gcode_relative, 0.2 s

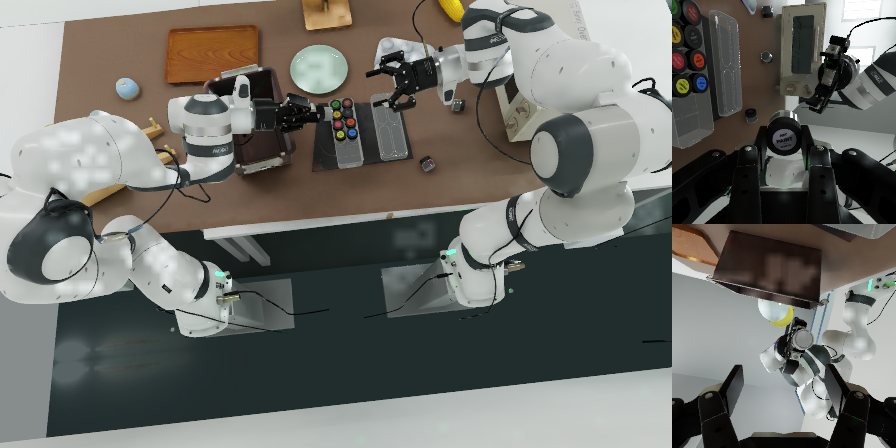R 387 -132 229, -8 98 -20, -97 -12 -22, 77. L 341 8 214, 9 -95 -29, 3 -28 96, 34. Camera -209 7 1086, 28 -2 -96, -10 -99 -1

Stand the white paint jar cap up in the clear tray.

T1 G91 G1 X15.3 Y-23.3 Z-8.6 A-5.2 B-6.0 C2.3 S76.7
T2 G91 G1 X-2.0 Y-13.7 Z-10.1 A8.2 B0.4 C-0.2 S0.0
